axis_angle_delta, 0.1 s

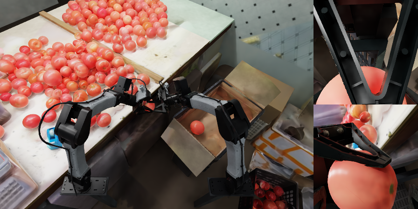R 368 36 138, -10 94 -32, 1 -32 -95, 88. L 372 47 128, 6 -86 -51, -100 -8 2, 63. Camera -165 27 923, 57 -2 -82, 0 -100 2

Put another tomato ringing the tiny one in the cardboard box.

right position: 0.4 1.2 -0.1; rotation: 0.03 -0.57 -0.82 1.7; gripper: 8.7
left gripper: 6.1
